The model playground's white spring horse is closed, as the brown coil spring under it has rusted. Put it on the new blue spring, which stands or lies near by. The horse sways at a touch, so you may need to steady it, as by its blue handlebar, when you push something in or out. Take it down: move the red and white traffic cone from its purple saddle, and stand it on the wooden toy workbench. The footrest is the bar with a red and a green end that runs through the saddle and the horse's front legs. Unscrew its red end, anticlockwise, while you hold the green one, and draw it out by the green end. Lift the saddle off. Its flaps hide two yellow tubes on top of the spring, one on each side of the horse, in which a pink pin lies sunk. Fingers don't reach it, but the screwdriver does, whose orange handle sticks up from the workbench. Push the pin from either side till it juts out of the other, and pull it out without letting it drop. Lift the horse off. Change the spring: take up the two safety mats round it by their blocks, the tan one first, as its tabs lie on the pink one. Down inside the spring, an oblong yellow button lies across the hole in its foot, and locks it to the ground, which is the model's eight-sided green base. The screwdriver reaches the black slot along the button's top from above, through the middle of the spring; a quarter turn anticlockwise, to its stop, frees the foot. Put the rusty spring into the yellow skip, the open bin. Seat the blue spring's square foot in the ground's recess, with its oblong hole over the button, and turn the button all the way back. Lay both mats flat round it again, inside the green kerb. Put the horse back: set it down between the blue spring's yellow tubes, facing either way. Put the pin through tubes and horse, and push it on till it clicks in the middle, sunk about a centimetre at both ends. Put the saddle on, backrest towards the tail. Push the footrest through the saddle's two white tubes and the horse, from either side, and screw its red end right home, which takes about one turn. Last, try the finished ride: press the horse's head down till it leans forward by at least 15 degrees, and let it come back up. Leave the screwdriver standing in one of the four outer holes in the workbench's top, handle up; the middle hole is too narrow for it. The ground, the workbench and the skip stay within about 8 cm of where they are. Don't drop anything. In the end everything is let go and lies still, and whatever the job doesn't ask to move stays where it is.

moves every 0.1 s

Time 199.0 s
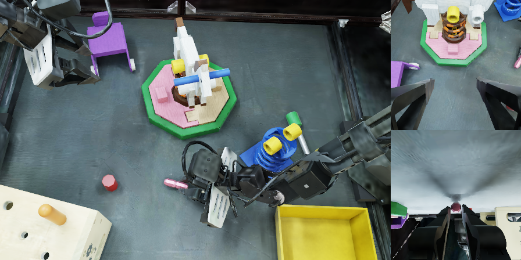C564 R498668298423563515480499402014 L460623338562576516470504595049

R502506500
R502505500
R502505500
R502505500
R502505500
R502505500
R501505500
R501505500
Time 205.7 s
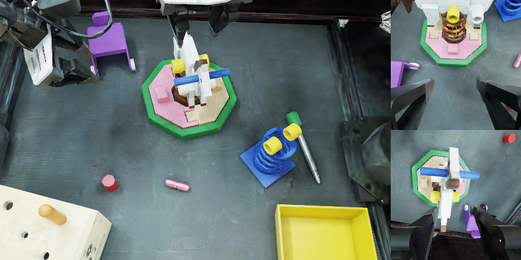C564 R504612346480598497410481460050 L460623338562576516470504595049

R498517519501508491500
R499511516501506494500
R499507514501505496500
R499505512501505497500
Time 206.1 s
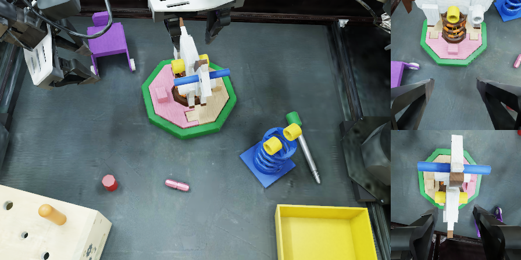C564 R503618349489599497407489465050 L460623338562576516470504595049

R499504511501504497500
R499502510501504498500
R499500510501503499500
R499499509501503499500
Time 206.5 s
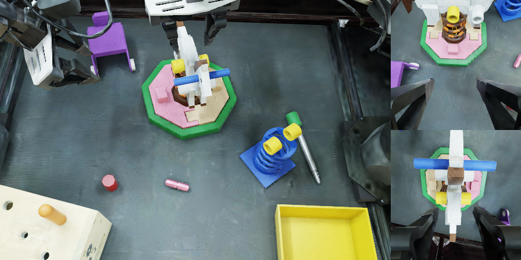C564 R503622351495600497405494468050 L460623338562576516470504595049

R499499509502504499500
R499499509502504499500
R500496507502503500500
R500495506
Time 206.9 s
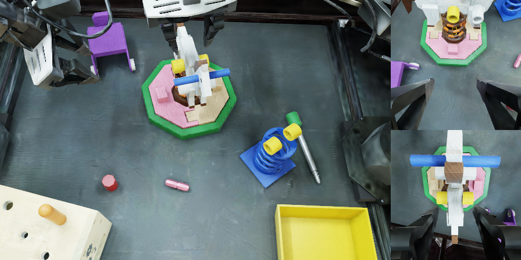C564 R503624353498600498405497470050 L460623338562576516470504595049

R500493505
R499493505
R499493505
R499492505
R500492505
R500492505
R500492505
R500492505
R500492505
R500492505
R500493504
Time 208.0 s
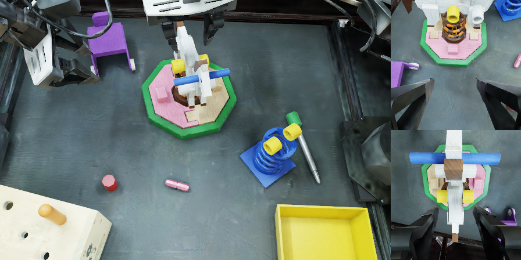C564 R503624353497600498404497471050 L460623338562576516470504595049

R500495502
R500496501
R500496500
R500496500
R500496500
R500496500
R500496500
R500496500
R500496500
R500496500
R500496500
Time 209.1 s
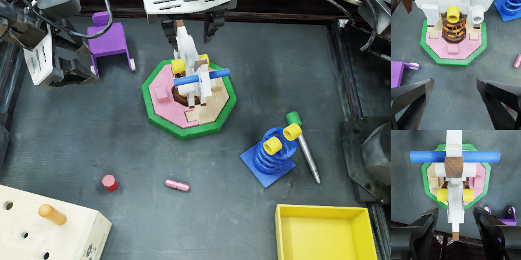C564 R503623354497600499404497471050 L460623338562576516470504595049

R500497500
hold
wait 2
R502510501499500499500
R504519501498500498500
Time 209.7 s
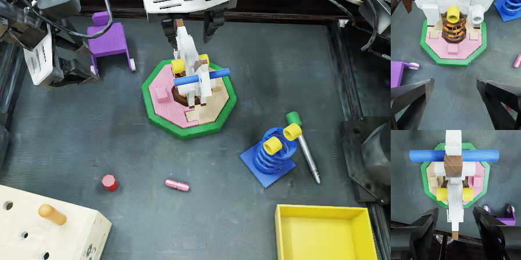C564 R503623354496600499404496471050 L460623338562576516470504595049

R505519501
R505520501
R503521500
R503517500
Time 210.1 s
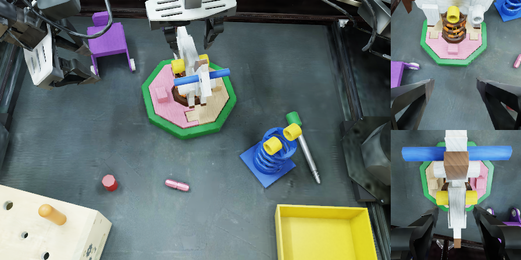C564 R504629355497600498404496472050 L460623338562576516470504595049

R503516500
R504516500499499498500
R503515500499499498500
R503515500498499497500
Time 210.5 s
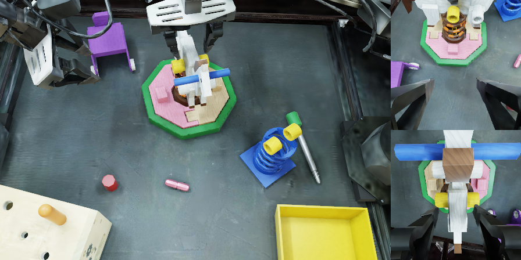C564 R504632355497600498404496472050 L460623338562576516470504595049

R504513500498499497500
R504512500499499497500
R503512499499499497500
R501509499499499498500
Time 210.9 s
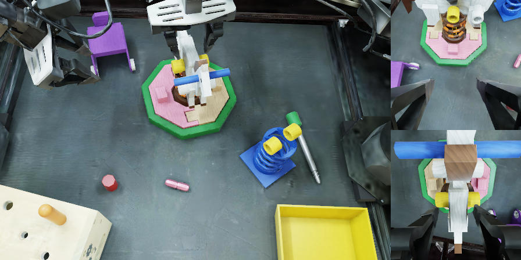C564 R504632356497600498404496472050 L460623338562576516470504595049

R498506500500500499500
R499505499
R499505499
R499506499
R499506499
R499506499
R500507499
R500507499
R500507499
R500507499
R499507498
R500506499
R500507499
R500507499
R500506499
R500507499
R500506499
R500506499
R500506499
R500506499
R500506499
R500506499
R500506499
R500506500
R500506500
R500505500
R500505499499499499460
R500505499499499499460
R500505499499499499463
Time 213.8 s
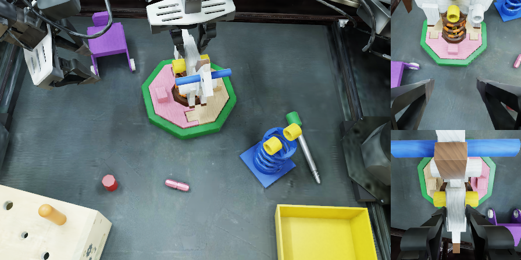C564 R503632356496600498404496472026 L460623338562576516470504595049

R500505499499499498475
R500505499499499498475
R500506498499499498475
R500497498
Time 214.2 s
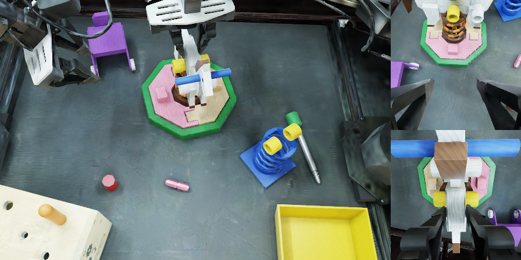C564 R503632356497600498404496472026 L460623338562576516470504595049

R500487499
R500480499
R499478500
R499471500
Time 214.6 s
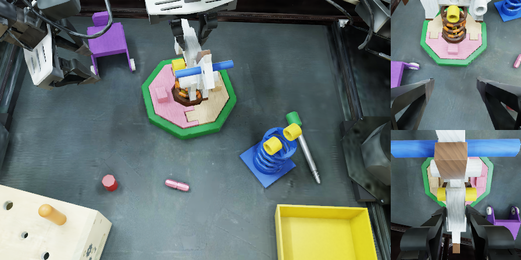C564 R504625356498600498404497472026 L460623338562576516470504595049

R500465501
R502459493
R504457488
R507458471
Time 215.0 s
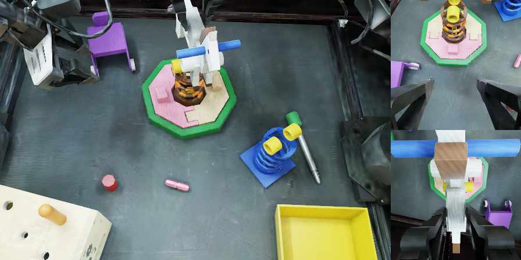C564 R504612355497600498404497472026 L460623338562576516470504595049

R509460457
R510470449
R511477450500498502490
R513486453
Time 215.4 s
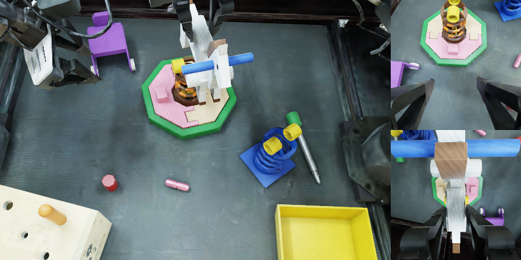C564 R507602341498600498404498472026 L460623338562576516470504595049

R510494469
R510502470
R512509468
R513513462
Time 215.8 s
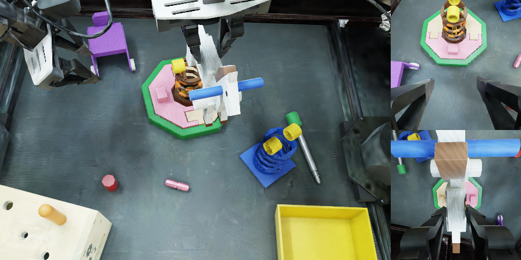C564 R510603329498600498404497473026 L460623338562576516470504595049

R510509469
R509512470
R511517470
R512521466
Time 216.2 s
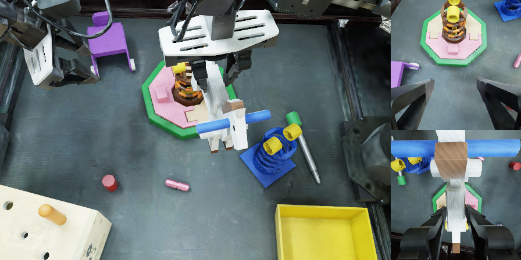C564 R512607320498600498404497473026 L460623338562576516470504595049

R509515472
R509518475
R509525475
R510530472
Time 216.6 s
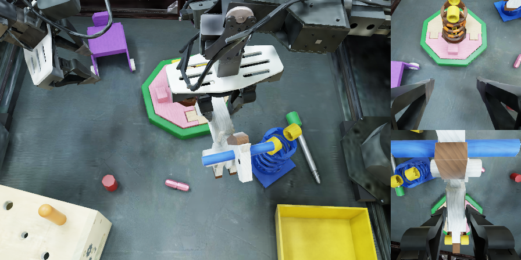C564 R515616310498600498404497473026 L460623338562576516470504595049

R508522477
R508524479
R509529481
R509535478
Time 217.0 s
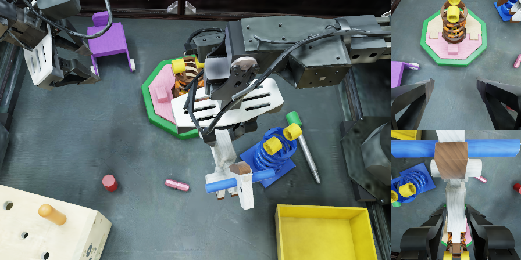C564 R516625303497600498404497473026 L460623338562576516470504595049

R507525481
R507525483
R507527485
R508528486
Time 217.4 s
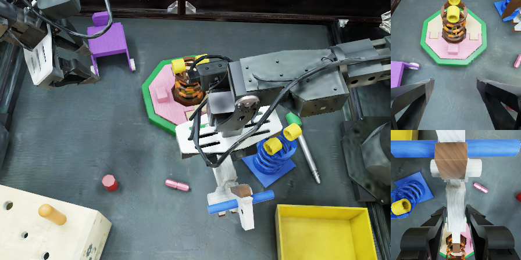C564 R518633298497600498404496473026 L460623338562576516470504595049

R507526487
R506519491
R506518493
R505518493
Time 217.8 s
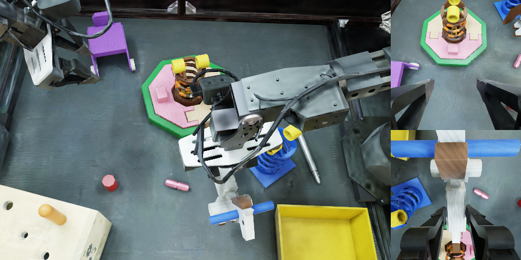C564 R518637295495600497404495473026 L460623338562576516470504595049

R505519493
R505518494
R506517495
R506516495
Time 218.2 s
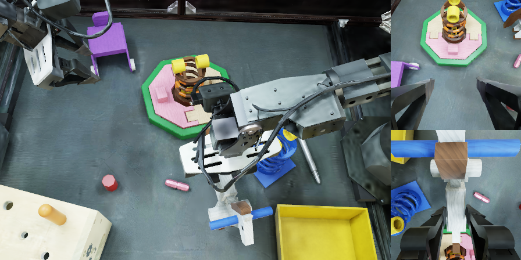C564 R519641294495600497404495473026 L460623338562576516470504595049

R506516495
R506515495
R505513496
R505511497
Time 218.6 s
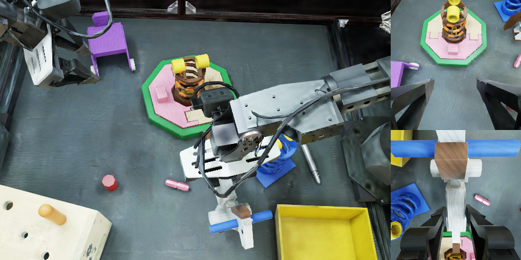C564 R519643293495600497404495472026 L460623338562576516470504595049

R505510498
R505509499
R505508499
R505508499
R505509499
R506509499
R505508499
R505508499
R505508498
R505508499
R505508499
R504507498
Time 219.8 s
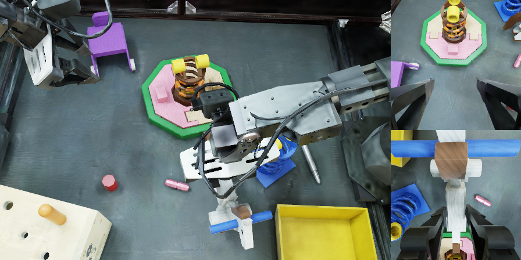C564 R519643293496600498404495472026 L460623338562576516470504595049

R504506498
R504506498
R504505499
R504505499
R503505499
R503505499
R503505499
R503505499
R503505499
R504505499
R503505499
R503508499
R504511499
R505512499
R504512501
R504512502
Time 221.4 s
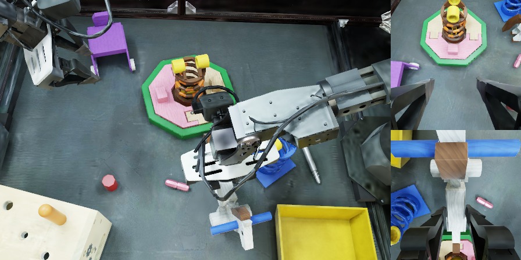C564 R519645293496600498404496472026 L460623338562576516470504595049

R503512503500501498490
R504513503
R504514502
R503513502
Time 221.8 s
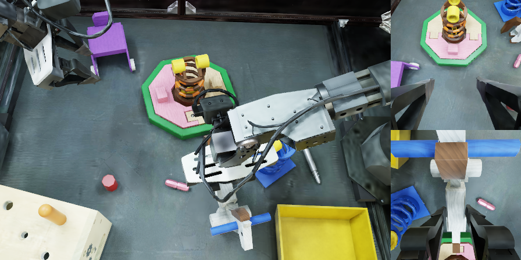C564 R520648293496600498404496472026 L460623338562576516470504595049

R504513502
R504513502
R504512502
R504512502
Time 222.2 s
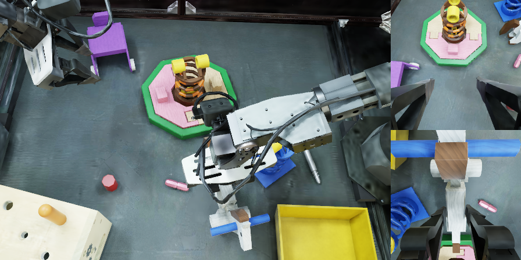C564 R520651293496600498404496472026 L460623338562576516470504595049

R504513501
R504513502
R502508501500499498490
R500500500500500500490
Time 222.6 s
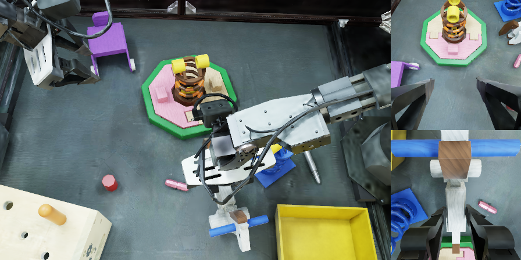C564 R520652293495600497404495472026 L460623338562576516470504595049

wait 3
R501501500500500500525
R500501500500500500525
R500501500500500500521
hold
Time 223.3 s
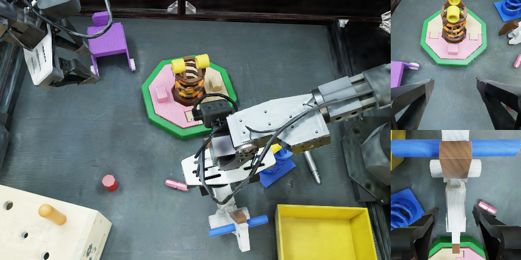C564 R520652293495600497404495472049 L460623338562576516470504595049

hold
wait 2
R499484500
R497467499500500501500
R497460505503497506500
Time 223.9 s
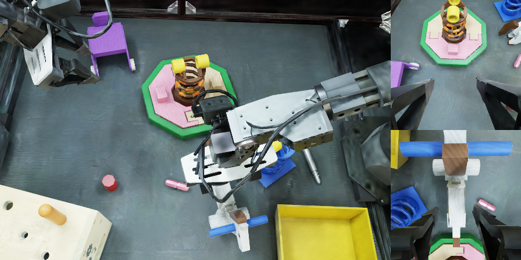C564 R520647293496600498404495472050 L460623338562576516470504595049

R498460511506495510500
R500470516509492513500
R503480517512489515500
R504490516513487515500
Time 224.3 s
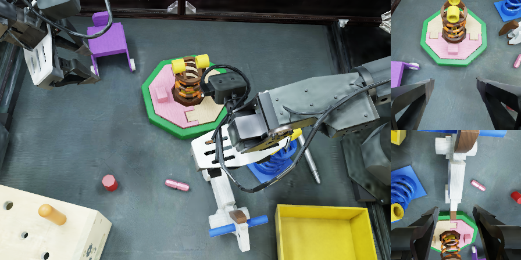C564 R519637299480598508408484463050 L460623338562576516470504595049

R504494515513486514500
R503497517512486514500
R502498518512486513500
R501499519513485513500
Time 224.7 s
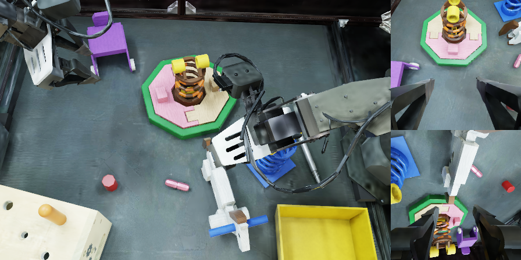C564 R519636306462591517418476448050 L460623338562576516470504595049

R502500520514484512500
R502501520514483512500
R502502520514483512500
R502503523513484511500
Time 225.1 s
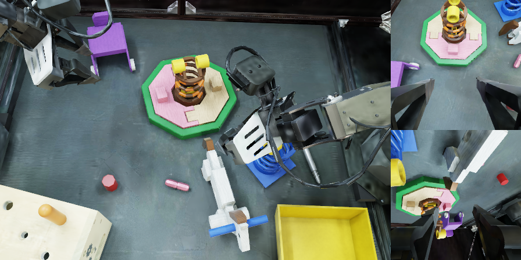C564 R519635313445581522434474429050 L460623338562576516470504595049

R502504525513484510500
R502505527514484509500
R502507528515483507500
R503509529515482506500
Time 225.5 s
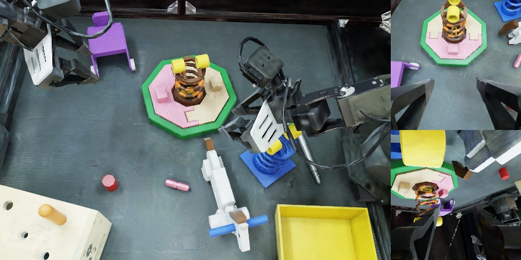C564 R519636322432570522452480415050 L460623338562576516470504595049

R504510530514482505500
R505513534514482503505
R505514535513481501505
R505517537511480498500
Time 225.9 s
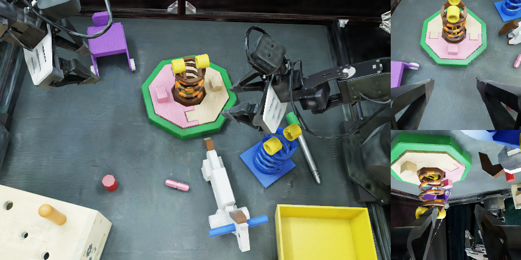C564 R520637332424563518470491405054 L460623338562576516470504595049

R506520538510480495500
R505518524506486495500
R505518522503486494500
R502520524502482492500
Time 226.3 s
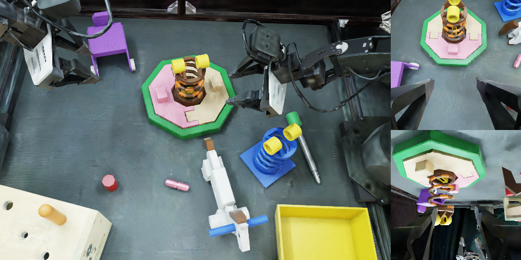C564 R521642342424565509490502401054 L460623338562576516470504595049

R503521532501481491500
R503520531500483491500
R502516520500487493500
R500513515500488494500
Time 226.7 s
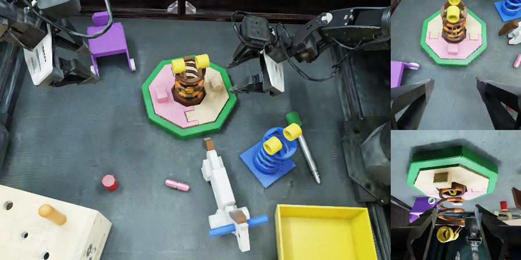C564 R523648353431572494511503401054 L460623338562576516470504595049

R500512513499489495500
R500511513498490495500
R500509513499493496500
R499507507499495498500
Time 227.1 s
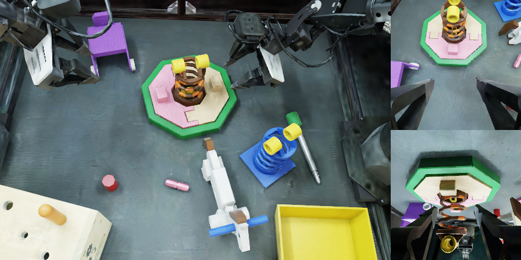C564 R523651356436576487522501402054 L460623338562576516470504595049

R499506506499496498500
R499506507499496498500
R499506509499495498500
R499507508499495497500
